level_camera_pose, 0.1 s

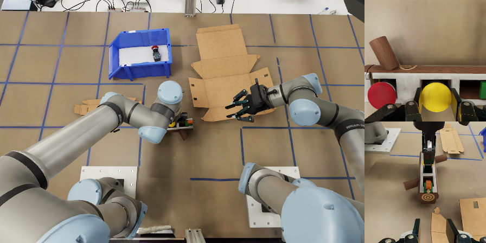R 203 785 300, -76 64 -7, -9 0 100, 36. L -40 872 279, -3 100 -1, 100 3 8, 39. Camera 959, 1 95 31, 100 -1 0
R551696325424564493491500600036 L490718320497600499600503508039

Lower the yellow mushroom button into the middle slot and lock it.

R551696325424564493491500600035 L490718320497600499600503510000
